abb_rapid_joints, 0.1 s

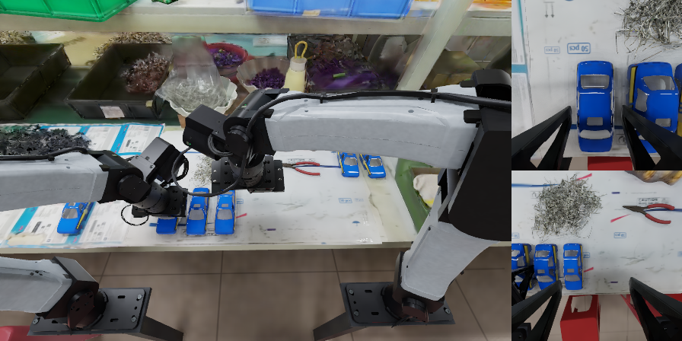R joints 63 104 85 -62 19 60, 219 -4 123, 35 -1 -94, 1 -100 1, 96. L joints -35 76 34 -32 -12 -34, 221 195 26, 35 0 -94, 0 -100 -1, 69. Camera -92 -7 552, 63 -3 -77, -2 -100 2
T_ROB_R: MoveAbsJ [62.7,103.6,85.3,-62.2,18.6,60.0], vmax, fine, tool0;
T_ROB_R: g_MoveTo 95.7;
T_ROB_L: MoveAbsJ [-35.2,76.0,34.2,-31.8,-11.7,-33.6], vmax, fine, tool0;
T_ROB_L: g_MoveTo 69.4;

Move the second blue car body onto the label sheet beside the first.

T_ROB_R: g_MoveTo 96.1;
T_ROB_L: MoveAbsJ [-34.9,76.3,33.5,-31.0,-11.4,-33.4], vmax, fine, tool0;
T_ROB_L: g_MoveTo 70.0;
